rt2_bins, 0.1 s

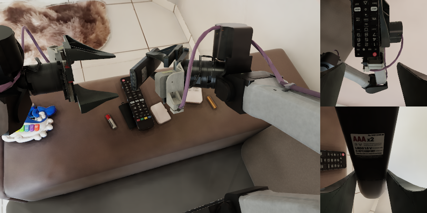R 368 -134 151, 49 81 -32, 58 -2 82, 45. L 327 -30 195, 6 -99 -10, 53 -6 85, 81. Camera 68 5 578, 39 -26 -88, -30 -94 15

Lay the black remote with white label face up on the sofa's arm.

0 128 128 128 128 128 127 168 128 121 127 128 128 128 14
